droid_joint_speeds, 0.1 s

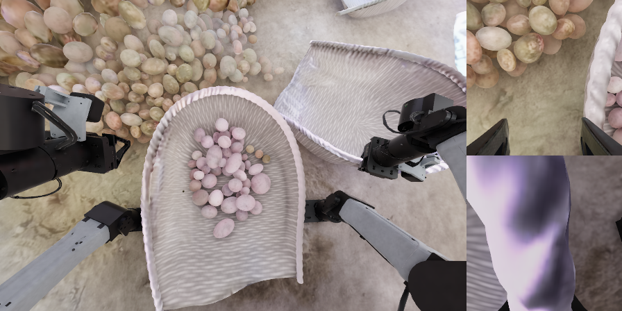R joints -27 66 46 -70 11 86, 131 -414 99, -8 -17 -98, -92 40 1, 19. L joints -24 48 60 -72 -8 -12, 183 255 227, 51 -8 -85, -17 -99 -1, 50. Camera 53 1 573, 25 -4 -97, -4 -100 3

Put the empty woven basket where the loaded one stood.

[0.55, -0.11, -0.05, -0.18, 0.00, 0.64, 1.00, 0.00, 0.00, 0.00, 0.00, 0.00, 0.00, 0.49]
